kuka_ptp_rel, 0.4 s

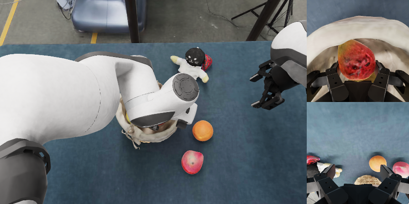R joints 2 -6 -20 -141 23 128 18, 444 -335 203, 4 34 -94, -99 12 0, 85. L joints -10 16 -26 -136 40 144 -5, 414 -22 79, 16 21 -96, -94 35 -8, 61. Camera 118 -26 857, 41 2 -91, 1 -100 -1

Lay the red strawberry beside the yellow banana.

L: PTP_REL {A1 0.84, A2 -7.04, A3 -3.00, A4 -0.57, A5 -9.12, A6 -3.76, A7 15.69}
L: GRIP(21.4)
